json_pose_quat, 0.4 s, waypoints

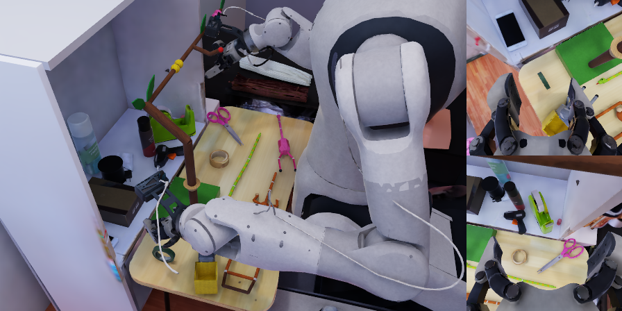R 461 -240 278, 82 13 -56, 16 -99 1, 126. L 398 271 170, 69 -36 -63, -46 -89 0, 72. Camera 53 802 957, 22 -69 -69, -95 -30 0
{"right": {"position": [0.461, -0.240, 0.278], "rotation": [0.033, -0.880, -0.075, -0.469], "gripper": 0.126}, "left": {"position": [0.398, 0.271, 0.170], "rotation": [0.101, 0.876, -0.213, 0.420], "gripper": 0.072}}

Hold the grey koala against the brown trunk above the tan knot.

{"left": {"position": [0.355, 0.304, 0.153], "rotation": [0.131, 0.855, -0.314, 0.391]}}
